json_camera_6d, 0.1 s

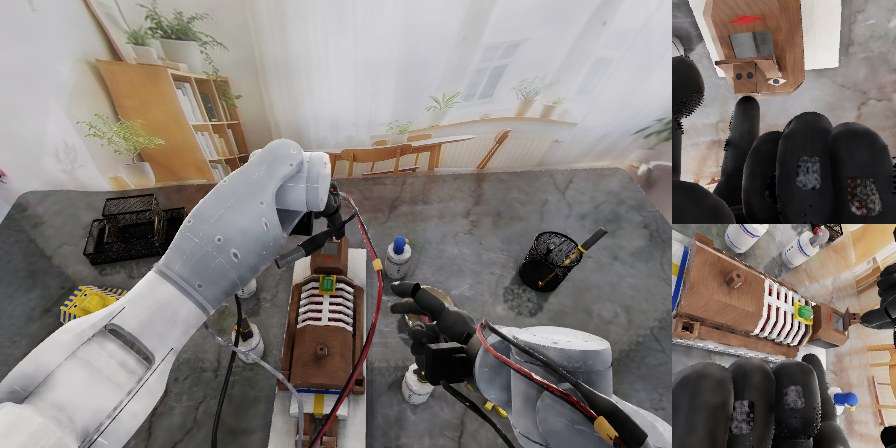R 80 120 559, -75 -49 44, -14 -53 -84, 59, tips -35 -113 220, -17 -182 209, -6 -114 116, 1 -118 100, 4 -112 83. L -3 12 741, 52 74 43, -29 -31 90, 31, tips -16 148 195, -7 179 188, -14 134 98, -5 130 90, 3 129 80. Camera 714, 0 -66 -75
{"right": {"position": [0.080, 0.120, 0.559], "rotation": [-0.642, 0.693, -0.328, -0.141, -0.527, -0.838], "gripper": 0.059, "thumb": [-0.035, -0.113, 0.220], "index": [-0.017, -0.182, 0.209], "middle": [-0.006, -0.114, 0.116], "ring": [0.001, -0.118, 0.100], "little": [0.004, -0.112, 0.083]}, "left": {"position": [-0.003, 0.012, 0.741], "rotation": [-0.803, 0.593, -0.056, -0.295, -0.313, 0.903], "gripper": 0.031, "thumb": [-0.016, 0.148, 0.195], "index": [-0.007, 0.179, 0.188], "middle": [-0.014, 0.134, 0.098], "ring": [-0.005, 0.130, 0.090], "little": [0.003, 0.129, 0.080]}}

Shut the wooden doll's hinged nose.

{"right": {"position": [0.080, 0.120, 0.560], "rotation": [-0.643, 0.693, -0.326, -0.143, -0.527, -0.838], "gripper": 0.060, "thumb": [-0.035, -0.113, 0.220], "index": [-0.017, -0.182, 0.209], "middle": [-0.006, -0.114, 0.116], "ring": [0.001, -0.118, 0.100], "little": [0.004, -0.112, 0.083]}, "left": {"position": [-0.004, 0.022, 0.736], "rotation": [-0.806, 0.589, -0.056, -0.293, -0.316, 0.902], "gripper": 0.032, "thumb": [-0.016, 0.148, 0.195], "index": [-0.007, 0.179, 0.188], "middle": [-0.013, 0.134, 0.098], "ring": [-0.005, 0.130, 0.090], "little": [0.003, 0.129, 0.080]}}
